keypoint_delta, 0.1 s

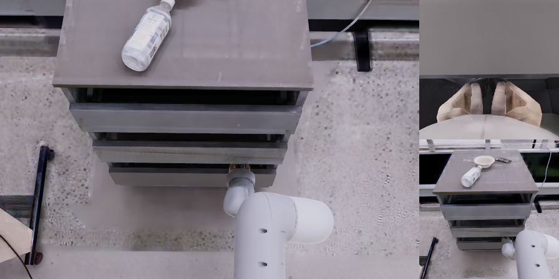R 100 1483 567, 0 59 81, -100 -1 0, 0. Camera 1693, 0 92 40, 100 0 0

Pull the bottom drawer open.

R498492503501529475501530475
